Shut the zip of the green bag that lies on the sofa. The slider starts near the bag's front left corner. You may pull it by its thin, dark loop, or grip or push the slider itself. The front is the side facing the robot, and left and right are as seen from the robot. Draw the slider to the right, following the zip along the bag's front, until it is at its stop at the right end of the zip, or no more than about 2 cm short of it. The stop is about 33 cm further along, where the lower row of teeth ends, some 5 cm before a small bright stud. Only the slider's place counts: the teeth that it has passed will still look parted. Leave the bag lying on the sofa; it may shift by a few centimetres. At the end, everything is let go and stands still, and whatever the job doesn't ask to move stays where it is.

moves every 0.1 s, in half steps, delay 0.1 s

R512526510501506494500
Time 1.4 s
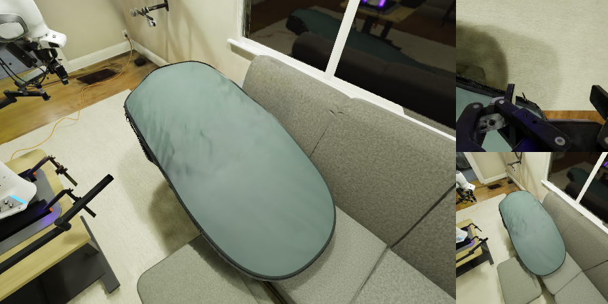C551 R312653471485598510422482560088e255574365

R522552522502510488500
R533574531503516482492
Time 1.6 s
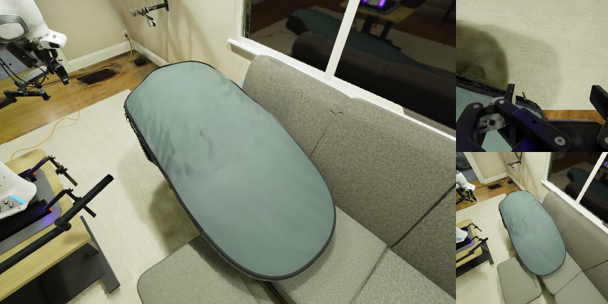C551 R312654471486598511422482560088e255574365

R538588534504518478492
R540590534502520478495
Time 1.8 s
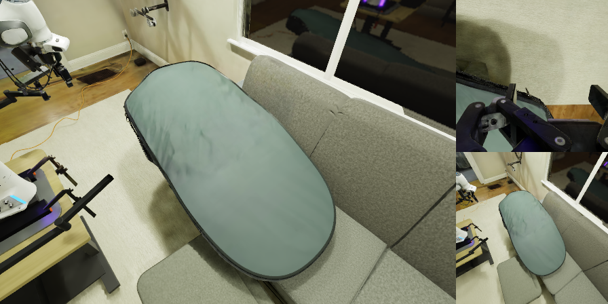C551 R315661475491599513424485563080e256574367

R543588532502520476496
R545586531504522476500
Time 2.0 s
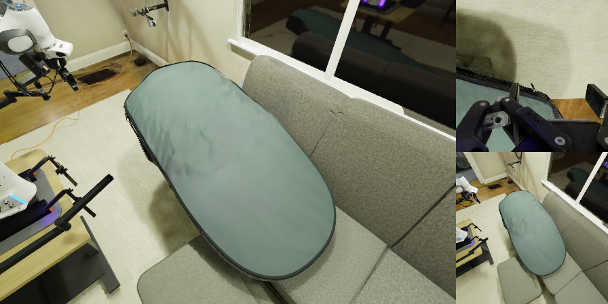C551 R317667477496599514426488566080e256574369

R545584533504522476500
R545584531504522478495
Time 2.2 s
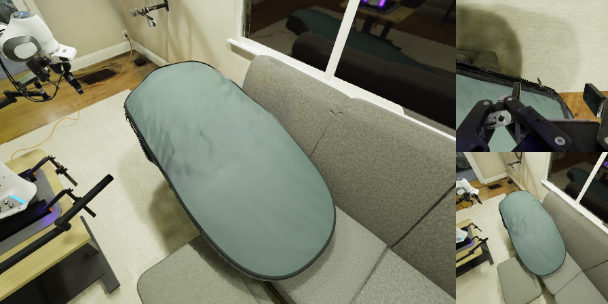C551 R320675480504599515429492570076e258573372

R545584533504520478495
R544584535504520478500
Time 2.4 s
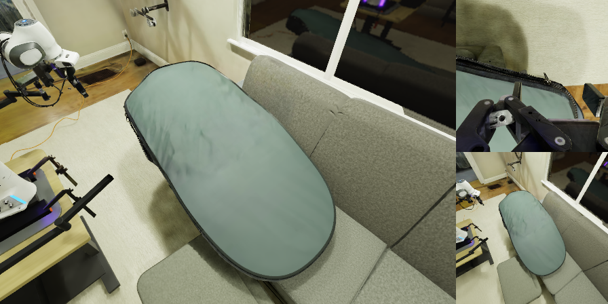C551 R323679482508598516432494573073e259573375

R544586537504520478496
R544586537506520479500
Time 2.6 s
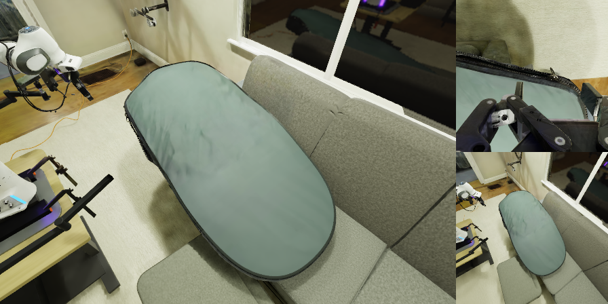C551 R326686484514598516435497576070e262573379

R544586539506520479500
R541586540508520481495
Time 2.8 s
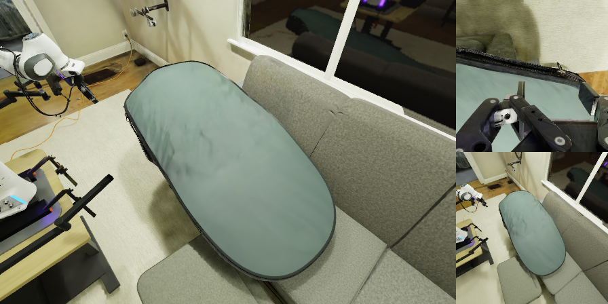C551 R330694487523596516439501580067e267574385

R541586542508520481495
R541584544507520483500
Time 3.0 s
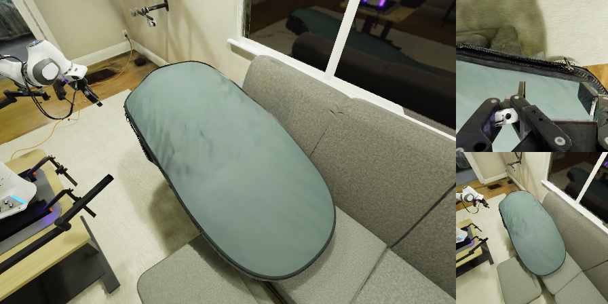C551 R332699488528595516442503582063e270575389

R531558540506514489500
R531550542508514491500
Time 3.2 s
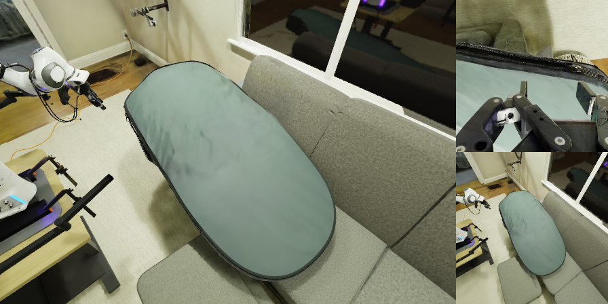C551 R333705490533593515446506584062e276576393

R533542541508512489500
R534538537508512489500
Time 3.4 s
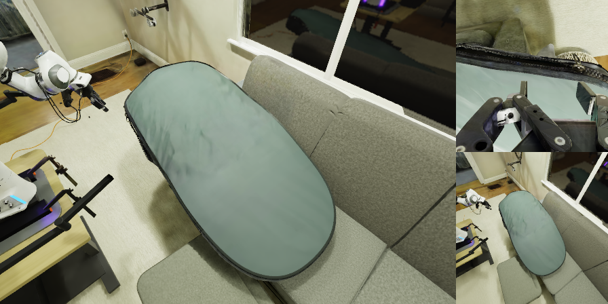C551 R335710492536592515449506586062e281578397

R530538534506510491500
R524532533505508493500
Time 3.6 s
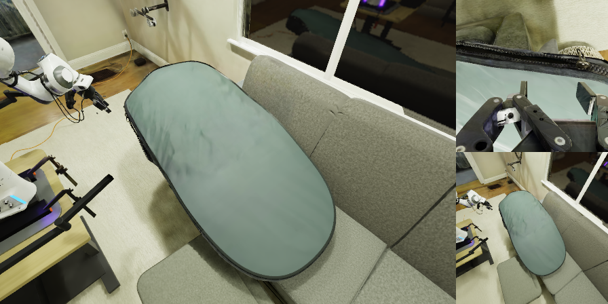C551 R337712493538591515451506587062e283579399

R520526532505508493494
R517520528503506493494
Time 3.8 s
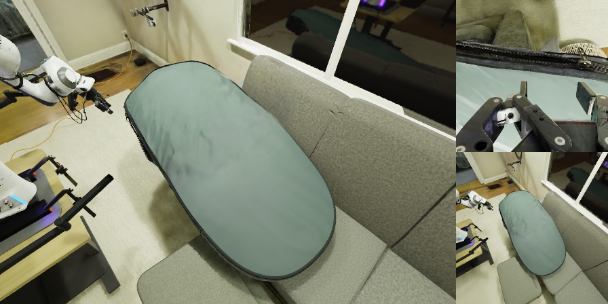C551 R338715494540590515453506588061e285581401

R518516524503506493500
R518514522501506492500
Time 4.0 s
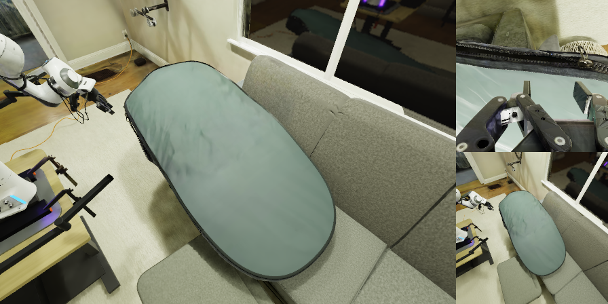C551 R339717496541590516454506589055e287582403

R519514518501506492500
R519512518501506492500
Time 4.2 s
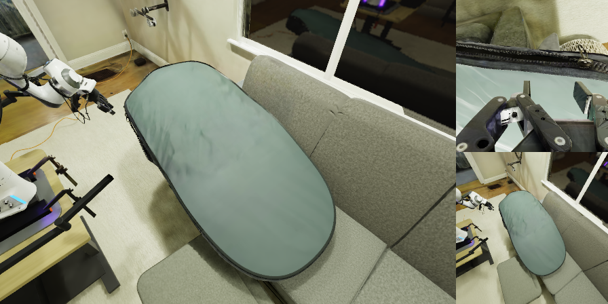C551 R339718496542589516455505589055e288583404

R518508514499504494500
R516504511499504494500
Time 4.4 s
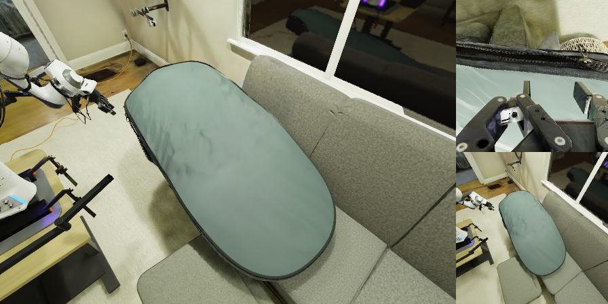C551 R339719497542589516455505589055e288583405

R515498509499504494500
R515496507499504494500
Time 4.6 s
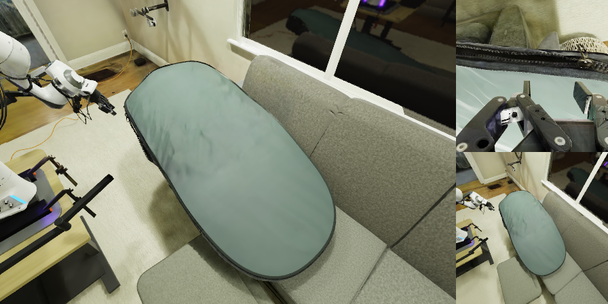C551 R340720498542589516456505589055e289584406

R513496507499502494500
R513496507499502494500
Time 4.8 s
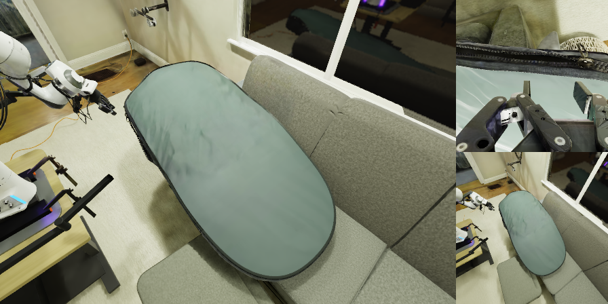C551 R340720498542589516456505590055e289584406

R513496505497502493500
R513496507499502496500
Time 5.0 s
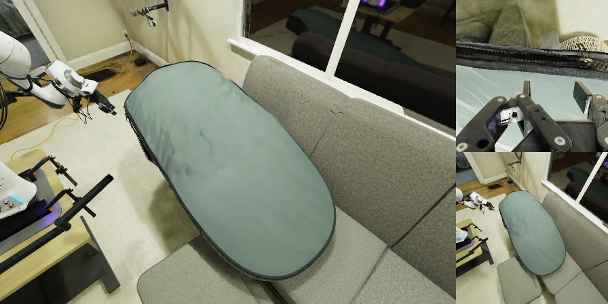C551 R340720498543589516456505590055e289584406

R511496506499502496500
R511496506
R511496506
R511496506
R511496504
R511496504
R511496504
R511496506
R504520523
R497544540
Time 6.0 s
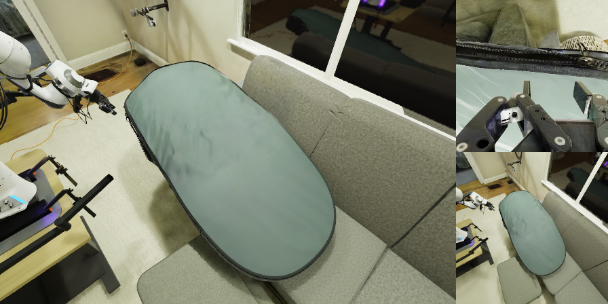C551 R340719498543589516456505590055e289584406

R493556548
R491570557
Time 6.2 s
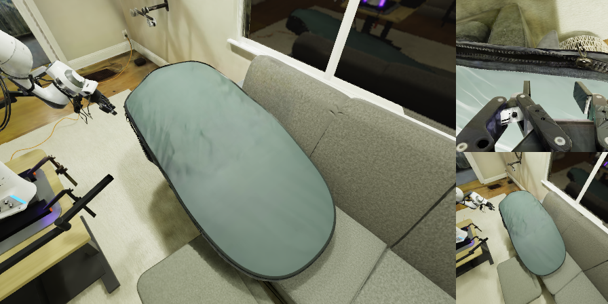C551 R338723501543589516456505590055e291586409

R492576564
R497570560
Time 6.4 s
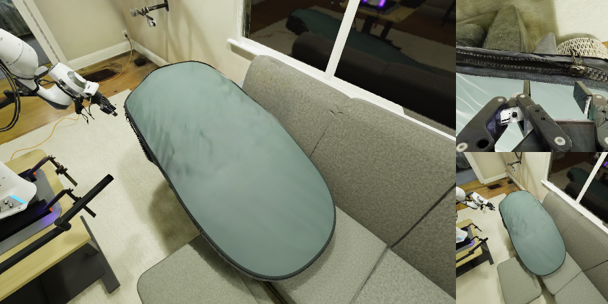C551 R337727503543589516456505590055e292588413

R496572564
R496572566
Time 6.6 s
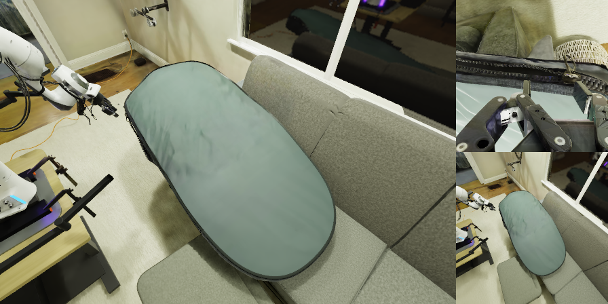C551 R336732507543589516456505590055e294592417

R498566563
R513558559
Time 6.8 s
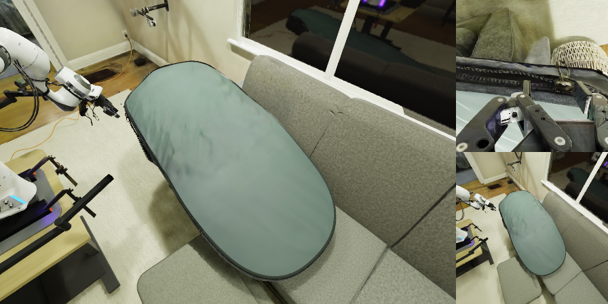C551 R334737511543589516456505590055e296596421

R530552555
R541540542
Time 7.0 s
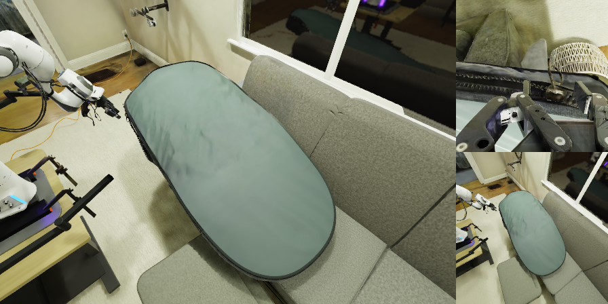C551 R334742515543589515456506590055e297601426

R543530530
R541522512
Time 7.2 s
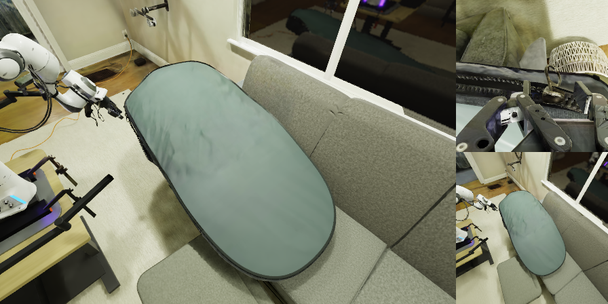C551 R337745517543589515457505590055e299604428

R535516496
R539514477
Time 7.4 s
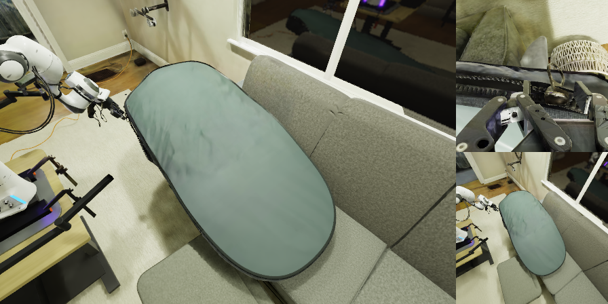C551 R339746517543589515457506590055e300605429

R543516463
R551520446
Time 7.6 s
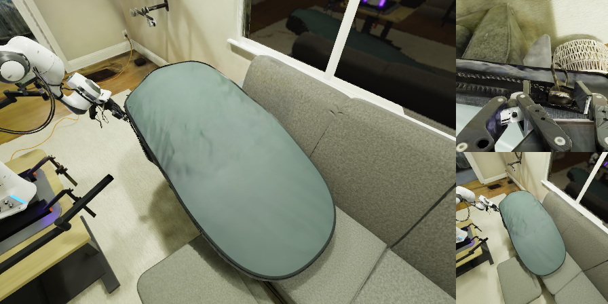C551 R342747516545588514457507590055e300606429

R556524429
R552524426
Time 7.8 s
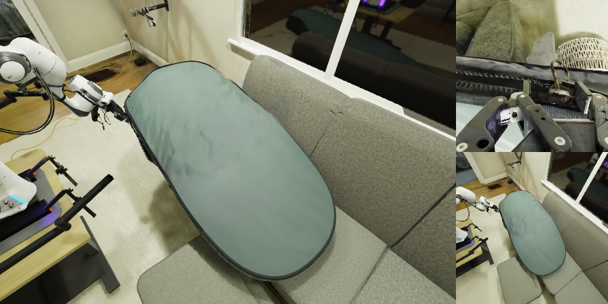C551 R345749513546588515456507590055e301606428

R551524422
R552524420
